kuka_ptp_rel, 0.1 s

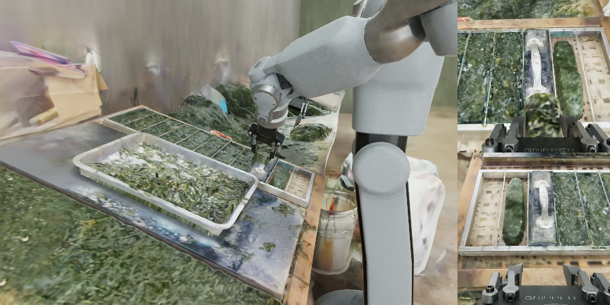R joints -86 -19 16 131 36 3 -23, 300 -173 190, 23 63 -74, 96 1 30, 49. L joints 131 -8 -68 -128 -24 8 40, 309 165 169, 22 -65 -73, -96 0 -29, 42. Camera 103 1061 437, 31 -91 -27, -95 -33 0

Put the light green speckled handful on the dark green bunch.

R: GRIP(50.2)
L: PTP_REL {A1 2.01, A2 5.33, A3 2.73, A4 -2.30, A5 -2.15, A6 2.26, A7 -8.90}
L: GRIP(0.0)
